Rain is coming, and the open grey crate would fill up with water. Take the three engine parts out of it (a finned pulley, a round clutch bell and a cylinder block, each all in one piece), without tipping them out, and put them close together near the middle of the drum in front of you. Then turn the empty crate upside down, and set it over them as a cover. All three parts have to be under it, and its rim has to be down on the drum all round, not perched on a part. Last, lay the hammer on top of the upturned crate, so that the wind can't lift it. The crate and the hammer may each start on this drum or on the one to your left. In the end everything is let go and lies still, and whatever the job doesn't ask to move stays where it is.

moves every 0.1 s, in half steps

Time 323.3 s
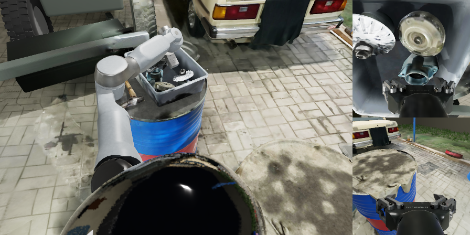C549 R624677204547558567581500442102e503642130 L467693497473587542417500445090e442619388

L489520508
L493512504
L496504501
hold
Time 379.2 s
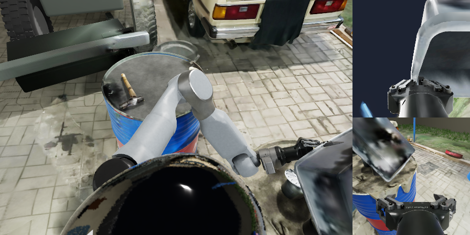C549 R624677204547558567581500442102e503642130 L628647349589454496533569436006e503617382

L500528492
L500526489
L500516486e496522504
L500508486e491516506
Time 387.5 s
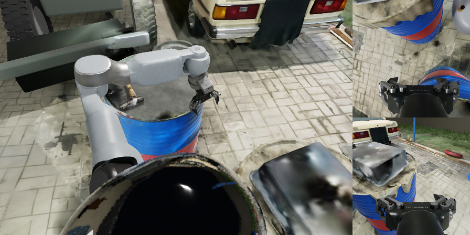C549 R624677204547558567581500442102e503642130 L529693427526596510411528463101e428614383

L378494550513494518500
L381494548511494517500
L382492549510496516500
L381492550511496514500
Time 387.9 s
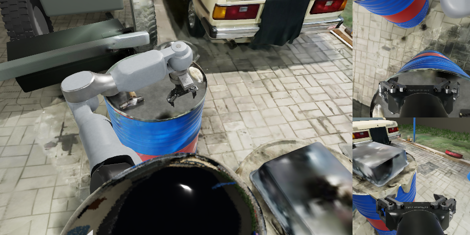C549 R624677204547558567581500442102e503642130 L505693436512598518409518462101e418626379

L381492553511496514500
L357492560513494518500e446494463
L327488573515494521500e439488456
L310482581517492526500e438488452
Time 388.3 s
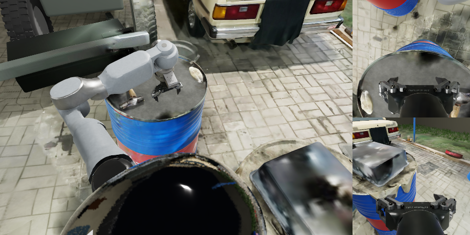C549 R624677204547558567581500442102e503642130 L480692447501596526408511462101e410629373

L323482574515492521500e448494456
L360490557511494514500
L375496550508494511500
L381494550507494513500
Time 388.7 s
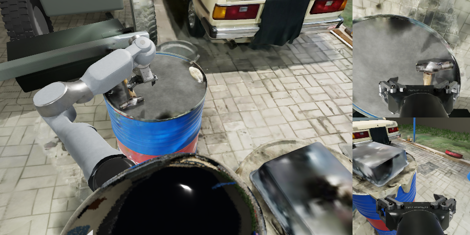C549 R624677204547558567581500442102e503642130 L451690459488593534408503460101e402628366

L405496538507496510500
L429498528506496506500
L463498514
L487500504
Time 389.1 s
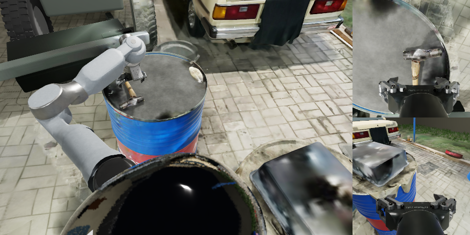C549 R624677204547558567581500442102e503642130 L440689464483591537409500459101e399628363

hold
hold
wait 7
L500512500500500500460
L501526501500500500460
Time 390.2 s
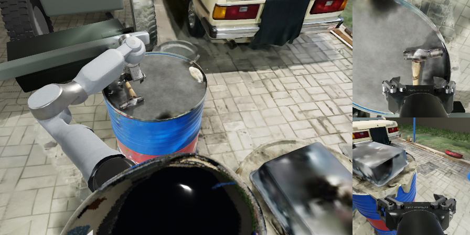C549 R624677204547558567581500442102e503642130 L440691464484591537409501458081e399628363

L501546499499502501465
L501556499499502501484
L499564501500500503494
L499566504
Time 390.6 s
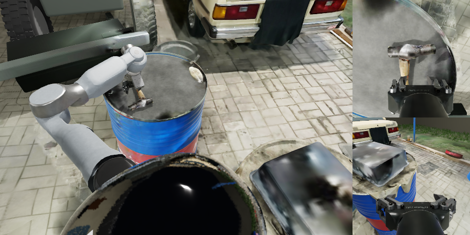C549 R624677204547558567581500442102e503642130 L440702465484591537409501459056e399627364

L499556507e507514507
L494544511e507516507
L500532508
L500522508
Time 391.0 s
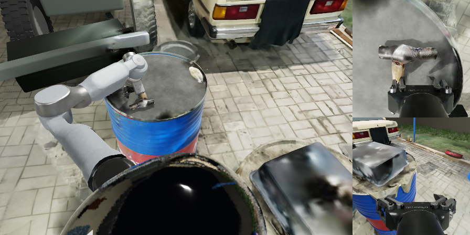C549 R624677204547558567581500442102e503642130 L439711466483591537409500458056e401629365

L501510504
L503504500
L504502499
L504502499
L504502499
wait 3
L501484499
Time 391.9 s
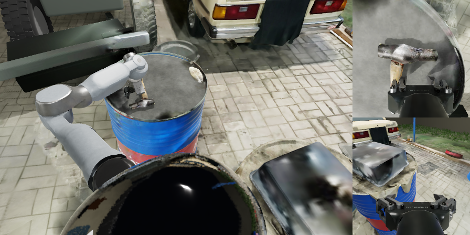C549 R624677204547558567581500442102e503642130 L439711467483591537409499459056e401629365

L499468499
L501442501501502499500
L503430500
L527442499501508499500
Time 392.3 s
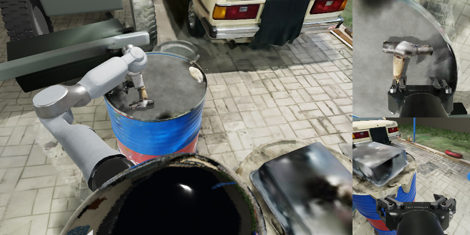C549 R624677204547558567581500442102e503642130 L440701466483591537408499460056e401630365

L547462496501514499500
L565486492501518499500
L574498492501520499500
L552526493500514500500
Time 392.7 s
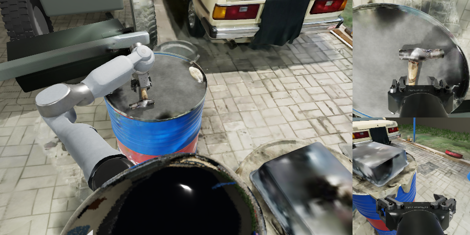C549 R624677204547558567581500442102e503642130 L451698464488591539404500471056e402630366

L527548496500508500500
L504554496
L499548499
L499536501
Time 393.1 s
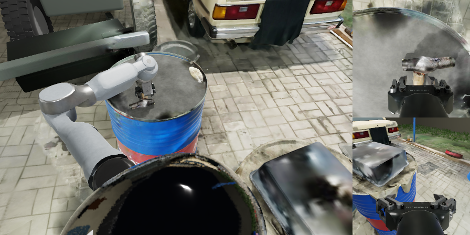C549 R624677204547558567581500442102e503642130 L456710464490592539403500475056e403629367

L494526503
L493510504
L494502503
L496498501
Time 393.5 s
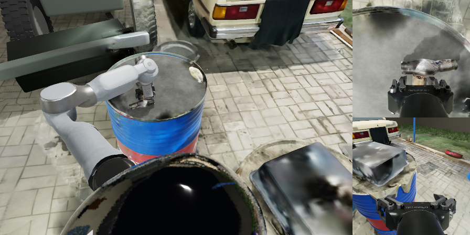C549 R624677204547558567581500442102e503642130 L455712464490592539403500475056e404628368

L496498501
L497498503
L497498503
L496498501
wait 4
L499500501500500500460
L500500500500500500460
L500500500500500500460
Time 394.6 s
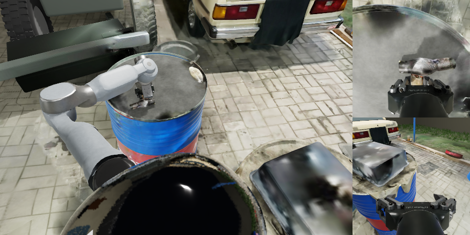C549 R624677204547558567581500442102e503642130 L454712464489591539403500474032e403628367

L504500499500500500468
L503500500500500500469
L503500500500500500469
L503500500500502500469
L504484499
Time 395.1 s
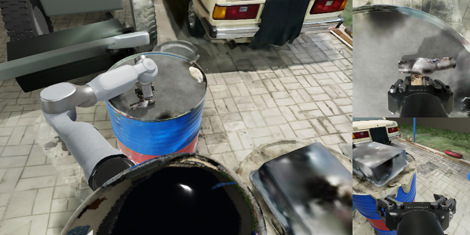C549 R624677204547558567581500442102e503642130 L455712464489592539403499474031e403628367

L504466499
L518442493501506499490
L533428487503510497490
L569436462503524497490
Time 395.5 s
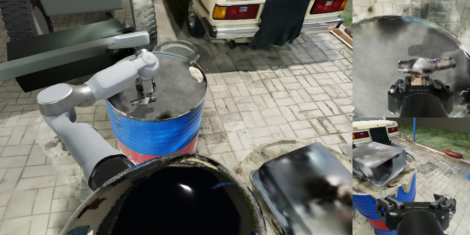C549 R624677204547558567581500442102e503642130 L459702460492592539402499480031e402629367

L595446445503536500490
L615458428501542499490
L620462426503544497490
L623468423503546500490
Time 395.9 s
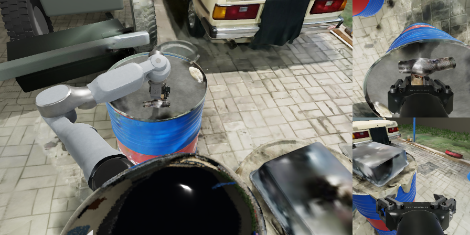C549 R624677204547558567581500442102e503642130 L481696445503592539400499510031e403630367

L622468424503546500490
L621466423503546497490
L619466424503544497490
L619468421501544499490
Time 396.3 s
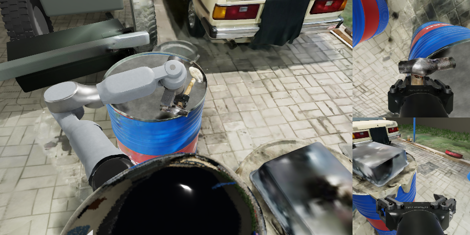C549 R624677204547558567581500442102e503642130 L505691428516592536409500541031e408629372

L619468418501546499490
L615470420503544497490
L615470420503544497490
L613472416503544497490
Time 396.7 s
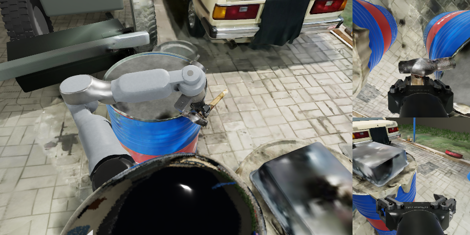C549 R624677204547558567581500442102e503642130 L529687410527592528427500568031e419626379

L612472414503544497490
L609474414503544497490
L606474414503546500490
L604476414503548500490e583342505
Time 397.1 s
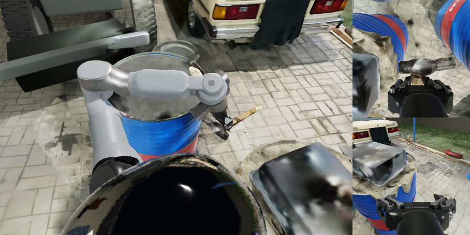C549 R624677204547558567581500442102e503642130 L551684390536592518452502587031e434614385

L608472413504550501490e599342495
L602472418506544500490e603378488
L601482420503542500490
L601484414501542499490
